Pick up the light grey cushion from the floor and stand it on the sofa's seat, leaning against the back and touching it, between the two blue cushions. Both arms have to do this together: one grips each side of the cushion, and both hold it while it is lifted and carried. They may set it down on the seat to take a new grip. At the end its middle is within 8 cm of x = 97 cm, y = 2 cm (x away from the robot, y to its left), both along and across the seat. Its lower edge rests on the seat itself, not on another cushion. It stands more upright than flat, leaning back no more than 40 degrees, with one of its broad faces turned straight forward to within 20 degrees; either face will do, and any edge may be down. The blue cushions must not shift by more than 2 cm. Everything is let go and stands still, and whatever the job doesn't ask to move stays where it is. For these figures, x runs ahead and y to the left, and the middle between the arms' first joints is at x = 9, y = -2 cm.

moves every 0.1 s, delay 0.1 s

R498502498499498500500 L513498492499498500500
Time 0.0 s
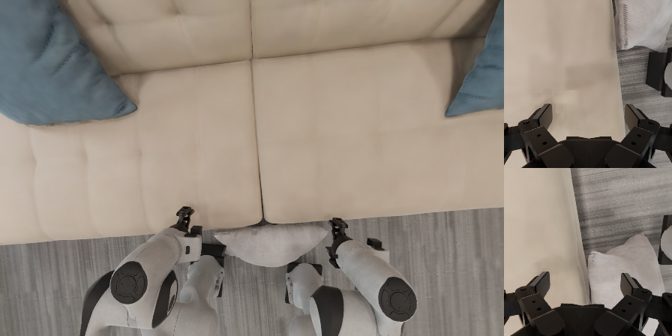C594 R561671185500600497492497400085e554583069 L439668194499600501492501400085e429584075

R497504496498497500500 L526496485497497500500
R496504495498497500500 L531495482497497500500
R496505496498497500500 L528499484497497500500
R496506495498496500500 L526504484496497499500
R496506496498497500500 L527505484496497500500
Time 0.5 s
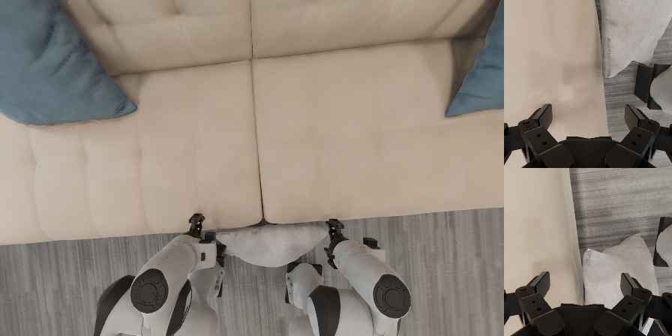C594 R560673183500600495497495400085e555583069 L451668187499600496497496400085e429585073

R498504498 L516502491
R499503499499499500500 L512503493499499500500
R499504498499498500500 L512505492499498499500
R498504498 L514506491
R498503499499499500500 L511505494499499500500
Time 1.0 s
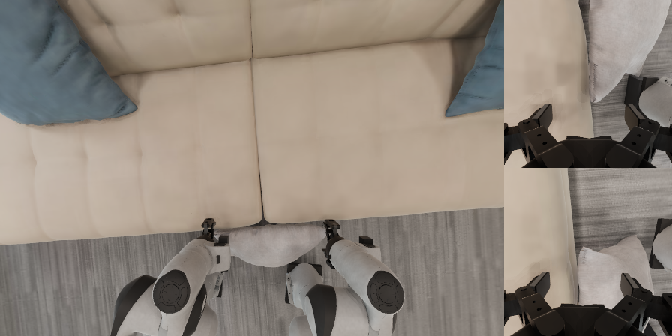C594 R559675181500600492500492400085e555583069 L459670182500600493500493400085e428586073

R499503500 L508504496
R499503500499499500500 L507504496
R499502499 L507503496499499499500
R499502499499499500500 L507503496
R499502499 L507503496
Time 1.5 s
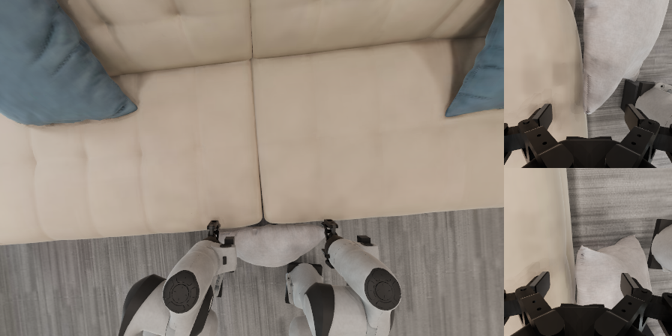C594 R558676181500600491502491400085e555583070 L463672180500600491502491400085e428586073

R499502500 L506502497499499500500
L504501499
hold
hold
hold
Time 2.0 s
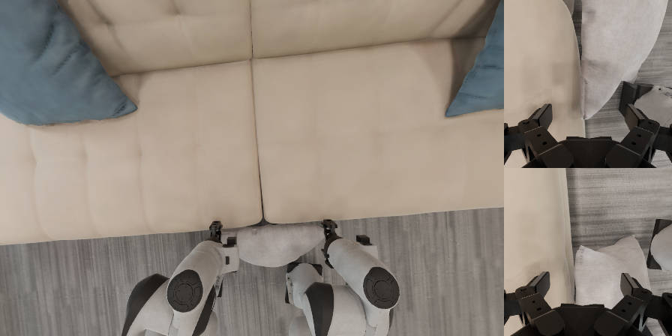C594 R558677180500600491502491400085e555582070 L464672179500600490503490400085e428586073

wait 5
R500513494 L500513494
R500527489500499500500 L500527489
R501535487 L500535486
R501530489 L500531488502499500500
R501521491 L501522490
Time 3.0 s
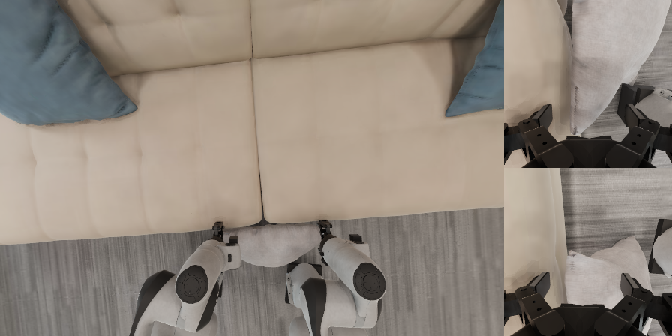C594 R558688176500600490503490401085e556582070 L464683175500599490503490401085e428586072

R501518492 L501519492
R500514493499499500500 L501515492499500500500
R499512492497499500500 L500514491497500500500
R498505489495499499500 L500507487495500499500
R498499485494499499500 L499502483495500499500
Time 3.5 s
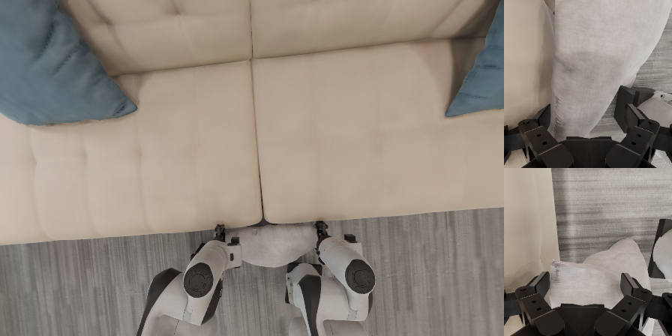C594 R558695173500599488504488401085e556582071 L464691170500599487504487401085e427586072

R497495479492500499500 L498497478493500498500
R498495479492500499500 L498497478492500498500
R498496483493499499500 L498498483493500498500
R498496487495499499500 L499498488496500499500
R498496489496500499500 L500498489497501499500
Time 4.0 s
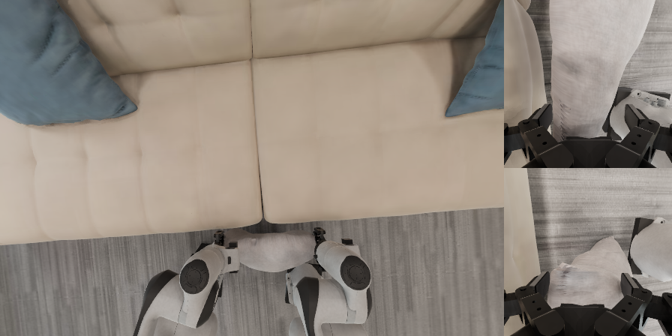C594 R556694164501597476504476403085e555583070 L463691161502597475504475403085e425587070

R499496489497500499500 L499498489497501499500
R499497491497500499500 L499500491497500499500
R499497491497500499500 L499501491497500499500e502502496
R499497492497500499500 L499501490497500499500e503502496
R499498493 L499501491
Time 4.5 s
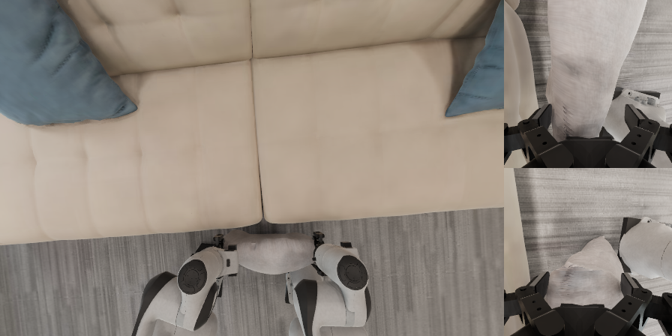C594 R556692160503596471504471405085e555583068 L463689158503596471504471404085e424588069

R499499495499500500460 L499501493498500500460
R500499495499500500460 L500502494499501500460
R500500496499500500460 L500503495499501500460
R500501496499501500460 L499503494499500500460
R500500499500501500460 L500502495499500500460
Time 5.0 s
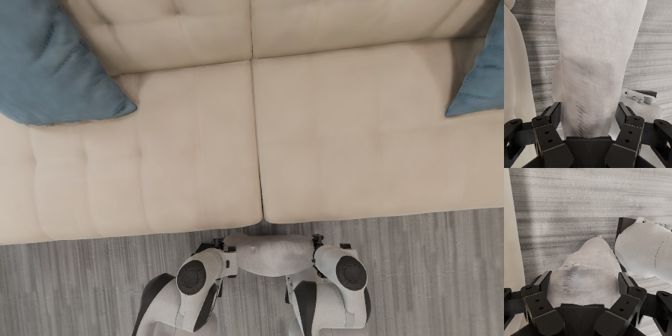C594 R555691158503595469505469405077e556584068 L463689156503595470504470405062e425589067

R500500499500501500460 L500503494499500500460
L500503495499500500460
L500502495499500500460
L500502495
L500502495
L500502495
L500502495
L500502495
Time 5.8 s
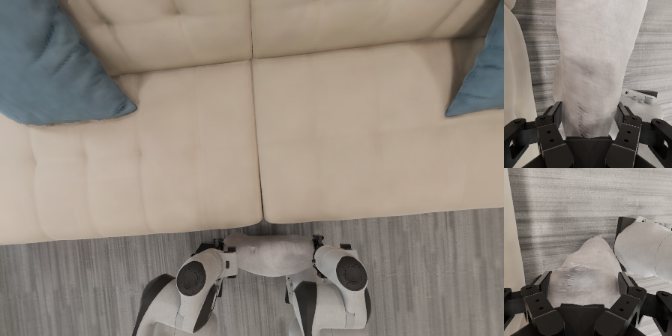C594 R555691158503595469504469405077e556584067 L463689156503596471503470405060e425589067

L500502495
L500502495
R503493504 L504496500
R505487507501500500490 L507489504
R507479511502501500490 L511481509500501500490
R507474513 L513477511
R506471513502500500490 L513474510501500500490
R504470514503500500490 L513472511
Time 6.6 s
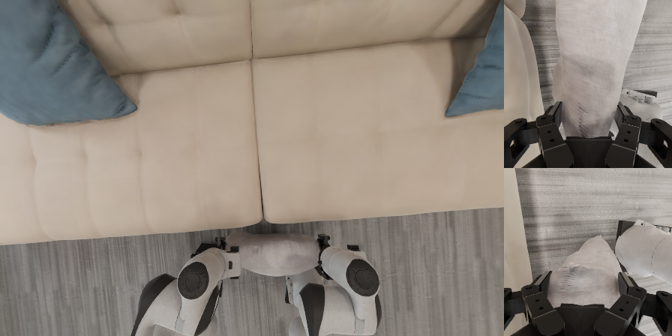C594 R559684162503596471502471404077e555584066 L466682161503596472502472404060e426588069

R501464513504500501490 L510465511502500500490
R499461512504500501490 L508461511503500500490
R495456511505500502490 L505454507504499500490
R493454510505499502490 L503450505504499500490
R491451507506499503490 L501446502505499500490
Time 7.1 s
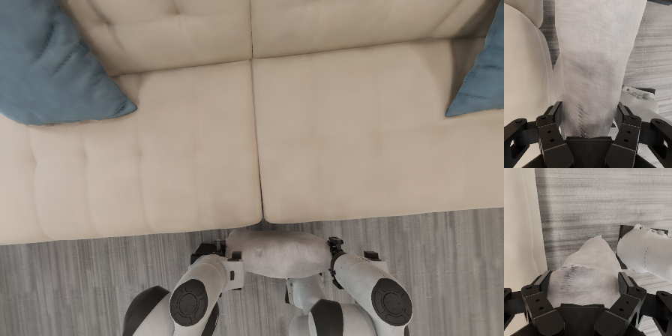C594 R561665167503597478502477403077e555586063 L469663166501598478502478402060e426588069

R490450507507499503490 L500445501506499500490
R489448507507499503490 L499445502506499500490
R488447508506499502490 L498446503505499500490
R489446509505499501490 L499446505504499499490
R489446509505499501490 L499446505504499499490
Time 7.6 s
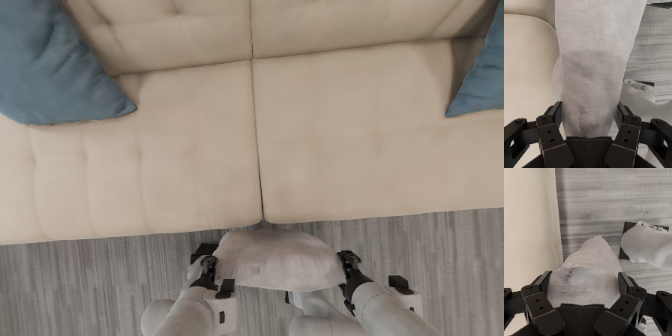C594 R559639170501599489503489401077e555588060 L466635168499599489503489401060e426590066

R489446508505499502490 L499446505504499499490
R489446509505499502490 L499445506504499500490
R489446510504499501490 L499446507504499499490
R490445512504499501490 L499446509504500499490
R489446515505499501490 L499447513504500499490
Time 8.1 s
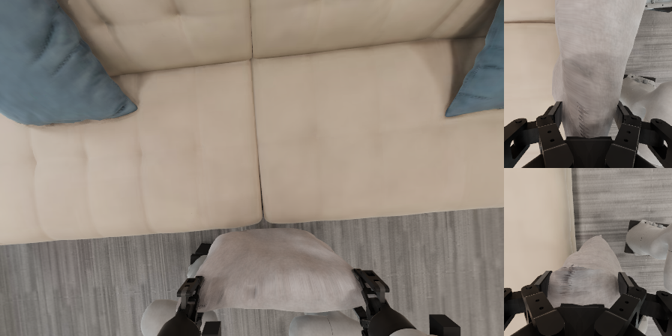C594 R557612174501600498503498400077e555585065 L464608172500600498503498400060e427587071

R490447517505500501490 L499447516504500500490
R491451524504500501490 L500451523504500500490
R491453529503500501490 L501454528503500499490
R492458535503500501490 L502458535503500499490
R492460537503500501490 L502460538503500500490
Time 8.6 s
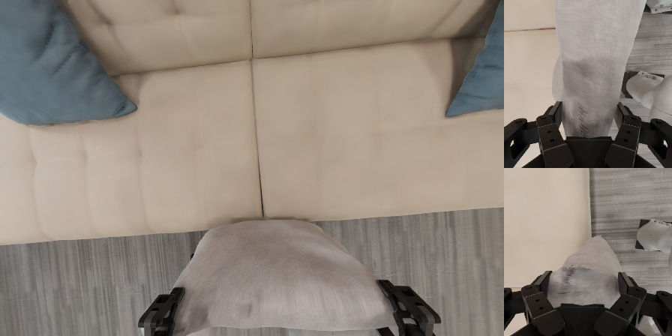C594 R555587186501600506502506400077e555579079 L463583184500600506502506400060e430580086

R493472537504500501490 L502472536504500500490
R493481535504499501490 L502483534504500499490
R492488532504499501490 L501489530504500499490
R492490534506499501490 L501490531506499500490
R492492537507498501490 L501492532507499500490
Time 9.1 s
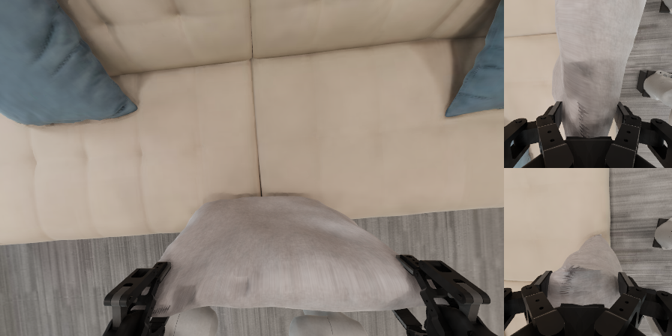C594 R554577204500599512501512401077e556576097 L462573202500599512501512401060e433576104

R492494537507498501490 L501495531507498500490
R492495537507498501490 L501496530506498499490
R492496537507498501490 L501496531507498500490
R493496537507498501490 L502497531507498500490
R493497537507497501490 L502498530507498500490
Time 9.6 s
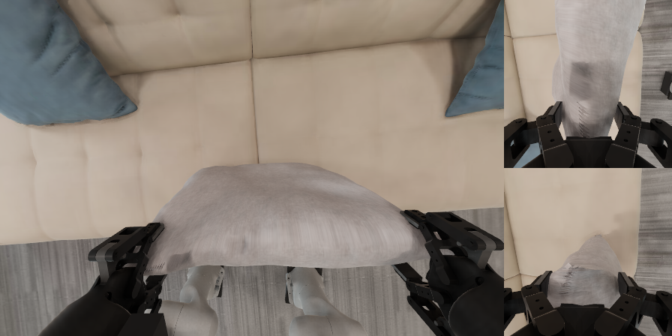C594 R554576222499597524503524403077e556575107 L462572219499597524503524403060e435575111

R494497537507497501490 L502499531507498499490
R494498537507497501490 L502499531507498499490
R494499537507497500490 L503501530507498500490
R494500537507497500490 L503503530507498500490
R494501537507497500490 L503504530507498500490
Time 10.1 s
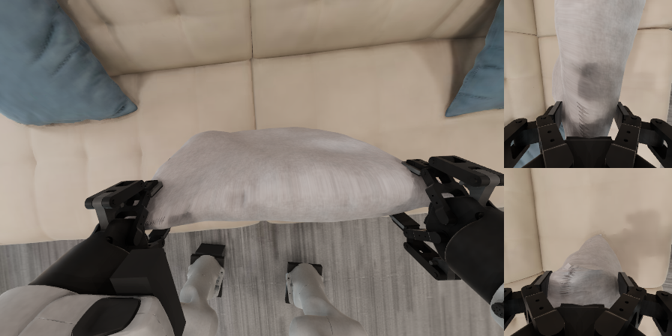C594 R554576241498594535505535406077e556576116 L462572235498594535505535406060e435575116

R494502537507497500490 L502505531507498499490
R494503537507497500490 L503506531507498499490
R494503535507497500490 L503506529507498499490
R494503535506498500490 L502506530507499499490
R494504535506498500490 L502507532506499499490
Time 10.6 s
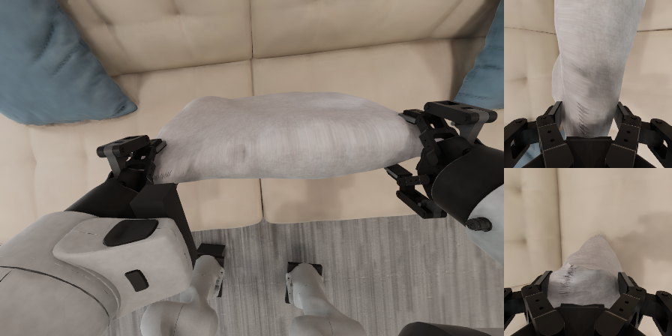C594 R554579260498589545507545411077e557578125 L462577250497589545508545411059e436576120

R494504530505498500490 L502506528505499500490
R495504525504499500490 L502506524504499500490
R495502520 L501505519
R494502518 L500505519502500499490
R494503516502499500490 L500504517
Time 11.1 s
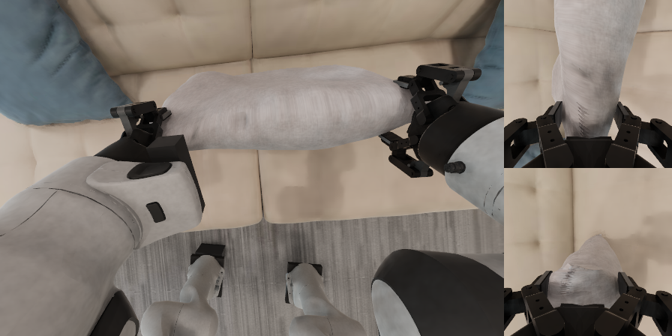C594 R554583273498587550508550414077e557581133 L462582263497587550508550414059e436577125

R495499509 L501500509
R496500505 L501501504
R496502505 L500502503
R496505507 L500504505
R496504507 L500504505
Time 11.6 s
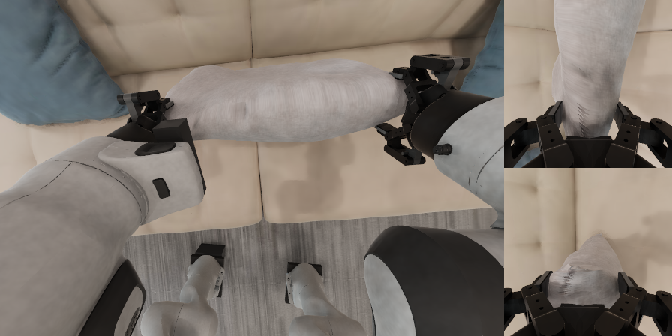C594 R553586277498586550507550414077e557582136 L462585267497587550508550414059e437577128

R497503506 L499503505
R497502506 L499503504
R498502506 L499502504
R498500504 L499500503
R497500503 L499500502
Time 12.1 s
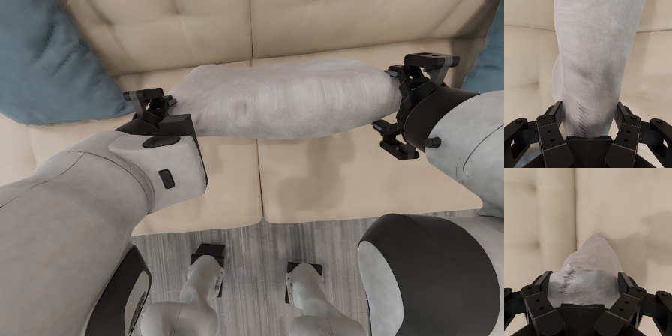C594 R553588278498586551507551414077e557582136 L462587269497586550508550414059e437577129

R497500503 L499500502
R497500503 L499500502
R498499503 L499499502
R498499503 L499499502
R498500502
R498499501
hold
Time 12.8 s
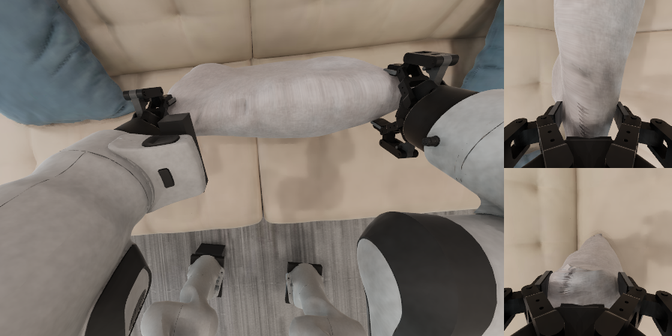C594 R553588279498586551508551414077e557582136 L462587269497586550508551414059e437577129

hold
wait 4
R500501503503500500514 L499499506504500500526
R500501507506500500509 L497499512508500500526
R500497509512499501509 L497495514514500501526
R500492508516500502500 L496491510516500503520
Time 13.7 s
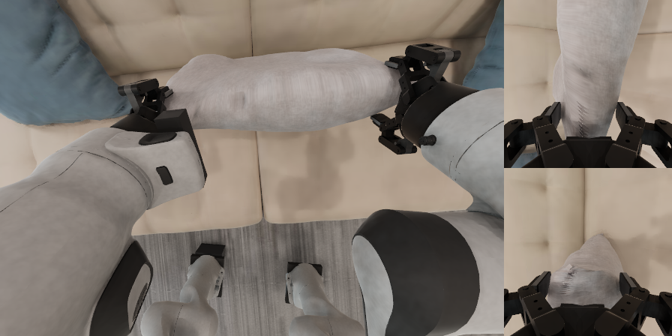C594 R552587282497582558509558419083e557582135 L462586273498582558509557419070e436577128

R503489510518500502500 L495489509517499503511
R502491513516500501500 L494490513517499503500
R501489521516500502500 L493490521517499504500
R500487525517500502500 L493489524516499504500
R500488530517500501500 L494488529516499503500
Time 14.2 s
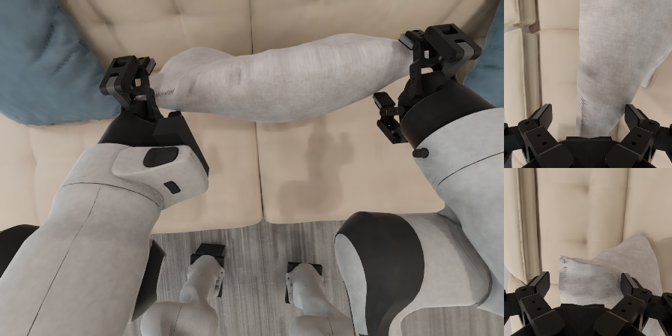C594 R551580290493559580507580441085e557579128 L460578282495560580509580441085e436576122

R499489533516500501500 L494489533517500503500
R500495521509500501500 L495496520510500503500
R500496521508500501500 L495497520508499503500
R500492526511500501500 L495492525510499503500
R499494527510500501500 L495494527510499503500
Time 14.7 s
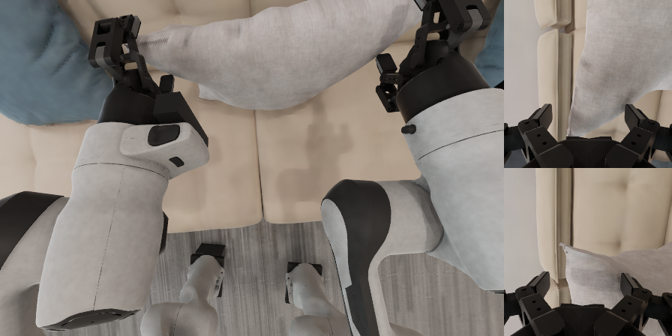C594 R550574303492539592506592462085e556582136 L459572295493539592508592461085e435577130

R500501529507500501500 L495501528508500503500
R500496525507500501500 L495496524508499503500
R500495526508500501500 L495497525508499503500
R501502517504500500500 L496502516504500502500
R501500512 L498501510502500502500
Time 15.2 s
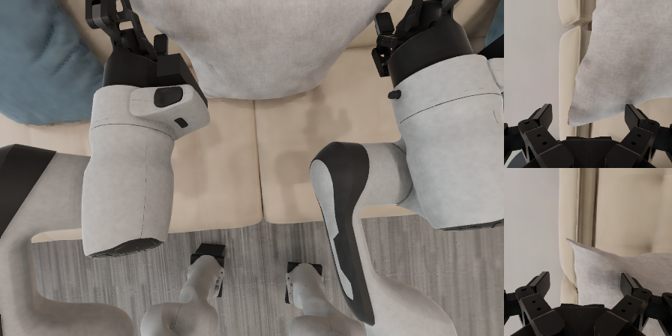C594 R549573316491525597505597476085e556589149 L458571309492525596506597475085e435581143

R501498510501500500500 L496499509
R502500514 L497502513501499502500
R502504514 L498504512
R502501510501500500500 L498501508501500503500
R502500507 L497500506501500503500
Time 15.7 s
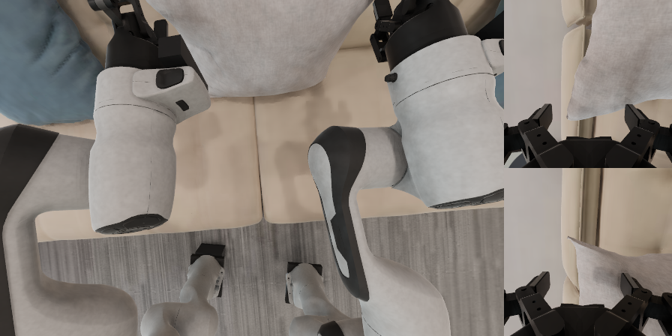C594 R548572322490522597505597478085e556594155 L457571314491523597507597477085e435584148

R503502507 L497502507
R502502509501500500500 L497503507501500502500
R501501508 L497501506
R502501505 L498501503
R503501502 L499502501
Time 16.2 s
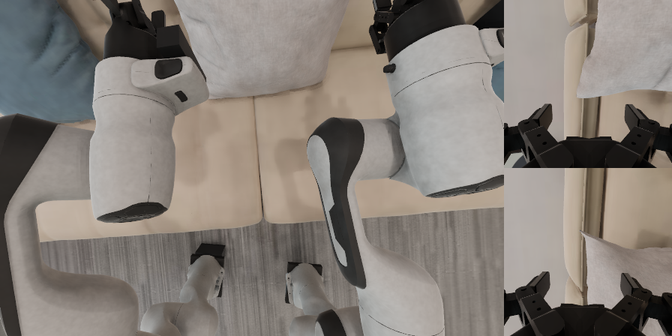C594 R548572325490521597504598480085e556597159 L457571317491521597506598479085e435585151

R503501500 L498502500
R503502500 L497502500
R503502500 L499502500
R503502500
R502502500
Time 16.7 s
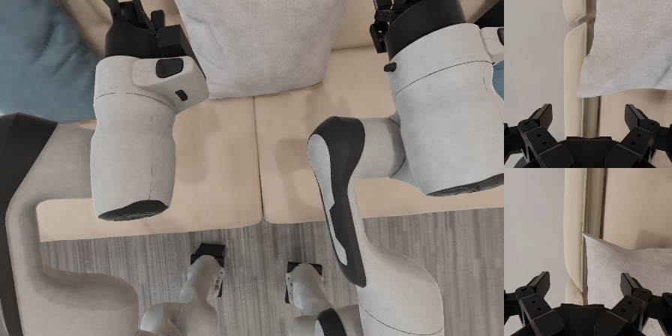C594 R548572325490521597504598480085e556597159 L456571317491521597504598479085e435586152

hold
hold
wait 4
R499498485 L499498485
R498496470 L498497470
R498496468 L497497468
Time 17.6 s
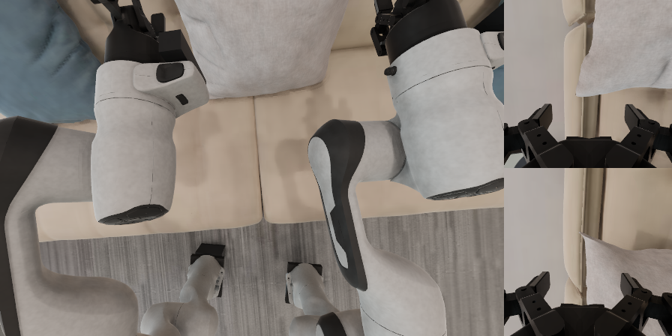C594 R548572322491521597505598480085e556595156 L456571314491521597504598479085e435584149

R498499470 L497498470
R499501475 L499500475
R498500473 L499499473
R498498483 L499499483
R500500489 L500501489
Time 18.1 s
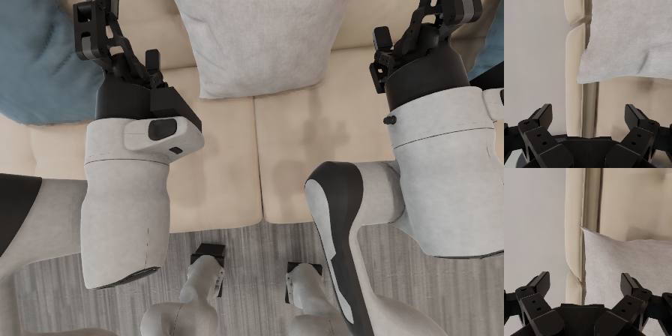C594 R547570307490521597504598479085e556584140 L455569299490521597504598479085e434578133

R500501490 L500500490
R498499486 L499498486
R498498487 L499498488
R499499492 L499501492
R500500494 L500500494
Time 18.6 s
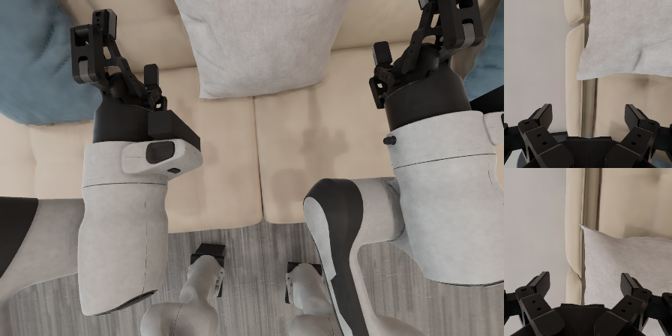C594 R547570301490521597504598479085e556581134 L454568293491521597504598479085e434577127

R499499493 L500499493
R499499492 L500499493
R499500493 L500500493
R500500496 L500499495
hold
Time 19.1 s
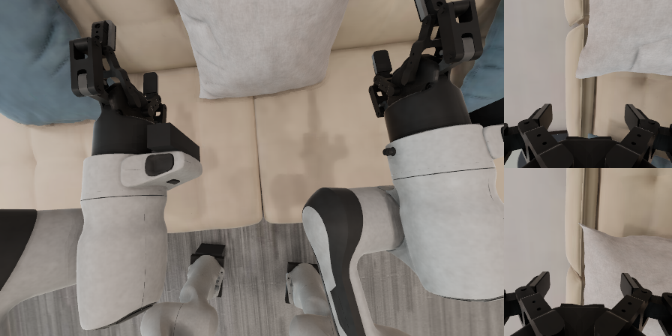C594 R547569298490521597504598479085e556580131 L454568290491521597504598479085e434576124

hold
hold
hold
hold
hold
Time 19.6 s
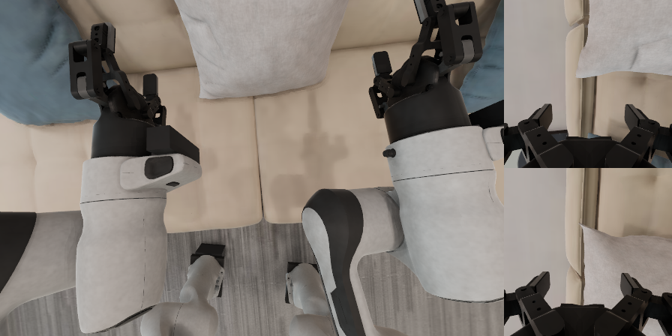C594 R547570298490521597505598479085e556580130 L454568289491521597504598479085e434576123

hold
hold
hold
hold
hold
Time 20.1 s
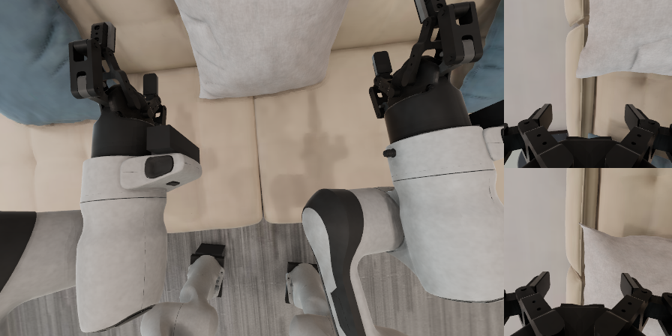C594 R547569298490521597505598479085e556580130 L454568290491521597504598479085e434576123

hold
hold
hold
hold
hold
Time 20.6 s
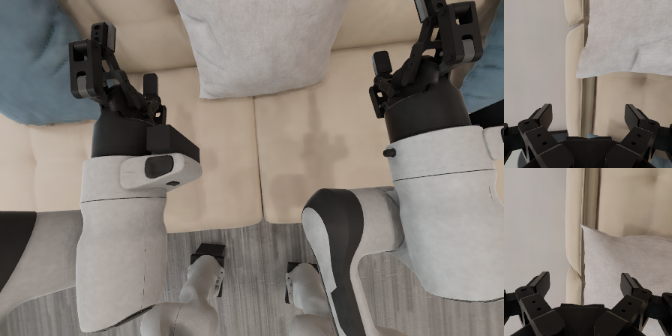C594 R547569298490521597504598479085e556580130 L454568290491521597504598479085e434576124

hold
hold
